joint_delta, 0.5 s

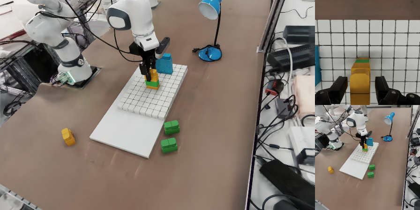R joints -3 4 3 -138 -2 143 2, 495 -1 123, 0 -1 -100, 1 -100 1, 46. Camera 857 -626 722, -33 57 -75, 92 37 -12

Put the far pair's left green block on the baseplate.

R499430497545508381490512
